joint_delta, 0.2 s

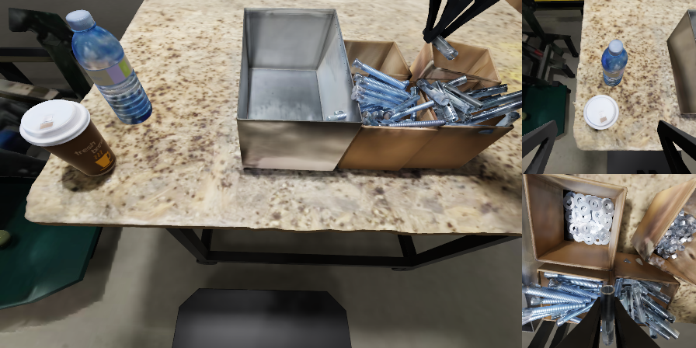R joints -116 41 114 -97 -116 -42 78, 576 -228 181, 0 0 -100, 14 -99 0, 12. L joints 114 -74 -83 147 83 73 -86, 421 302 273, 65 0 -76, 1 -100 0, 99. Torso joints 100. Base. Camera 219 24 358, 52 -1 -85, 2 -100 2

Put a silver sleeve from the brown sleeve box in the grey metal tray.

R504464484496485465482488 B500500499
